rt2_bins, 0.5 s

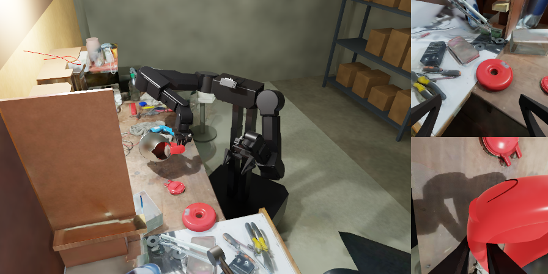R 477 -122 132, 26 -3 -96, 80 -55 23, 19. L 551 238 210, 88 -7 -46, -12 -99 -7, 99. Base. Camera 1466 719 1077, -68 -47 -56, -57 82 0

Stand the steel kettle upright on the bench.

0 132 125 146 194 110 148 255 128 128 128 128 128 128 3 128 128 128
